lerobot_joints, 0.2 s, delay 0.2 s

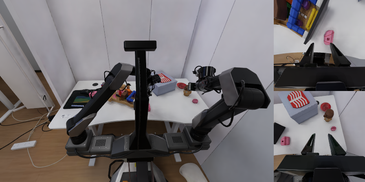R joints -11 60 -25 -2 3 -2, 249 -366 221, 76 -9 -64, -12 -99 -1, 41. L joints -61 139 -122 62 22 -61, 273 -40 117, 30 4 -95, 4 -100 -3, 49. Camera -367 25 673, 79 -2 -61, -3 -100 0
{"right_j1.pos": -10.9, "right_j2.pos": 60.2, "right_j3.pos": -24.9, "right_j4.pos": -2.3, "right_j5.pos": 3.5, "right_j6.pos": -1.6, "right_grip.pos": 44, "left_j1.pos": -60.9, "left_j2.pos": 139.5, "left_j3.pos": -122.2, "left_j4.pos": 62.0, "left_j5.pos": 22.0, "left_j6.pos": -61.2, "left_grip.pos": 54}

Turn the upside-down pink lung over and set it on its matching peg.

{"right_j1.pos": -10.9, "right_j2.pos": 60.2, "right_j3.pos": -24.9, "right_j4.pos": -2.3, "right_j5.pos": 3.5, "right_j6.pos": -1.6, "right_grip.pos": 43, "left_j1.pos": -63.4, "left_j2.pos": 143.5, "left_j3.pos": -118.8, "left_j4.pos": 50.9, "left_j5.pos": 26.3, "left_j6.pos": -61.3, "left_grip.pos": 54}
